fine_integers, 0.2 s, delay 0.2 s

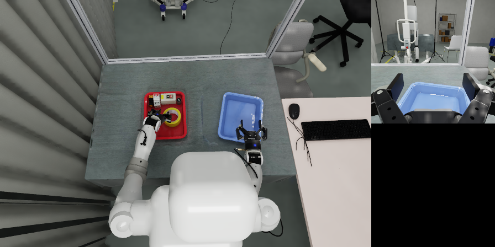R 434 -321 223, 100 -6 1, -6 -100 3, 88. L 552 137 84, 66 -24 -71, 34 94 0, 47. Camera 25 33 1234, 37 -2 -93, -3 -100 1
43391,-32096,22272,21728,-274,21820,8820,55189,13674,8426,4141,23303,-1665,4696

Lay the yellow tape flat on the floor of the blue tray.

43391,-32096,22272,21728,-274,21820,8820,55782,13348,5340,4174,23294,-1657,4552
